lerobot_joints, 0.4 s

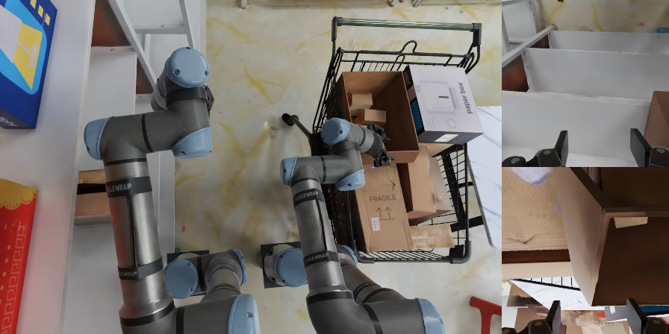R joints -91 -75 -124 -72 36 -89, 347 -536 936, -3 -80 -59, 100 -3 -1, 63. L joints -85 -78 -88 -94 113 95, 437 183 1102, 13 40 -91, -99 0 -14, 60. Camera 74 3 1863, 26 -7 -96, -9 -99 5
{"right_j1.pos": -91.0, "right_j2.pos": -75.0, "right_j3.pos": -124.5, "right_j4.pos": -72.1, "right_j5.pos": 36.5, "right_j6.pos": -89.3, "right_grip.pos": 72, "left_j1.pos": -85.1, "left_j2.pos": -78.3, "left_j3.pos": -87.7, "left_j4.pos": -94.1, "left_j5.pos": 112.6, "left_j6.pos": 94.6, "left_grip.pos": 68}

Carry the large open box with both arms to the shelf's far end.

{"right_j1.pos": -91.0, "right_j2.pos": -75.0, "right_j3.pos": -124.5, "right_j4.pos": -72.1, "right_j5.pos": 36.5, "right_j6.pos": -89.3, "right_grip.pos": 72, "left_j1.pos": -91.9, "left_j2.pos": -92.8, "left_j3.pos": -78.3, "left_j4.pos": -86.6, "left_j5.pos": 93.9, "left_j6.pos": 85.9, "left_grip.pos": 68}
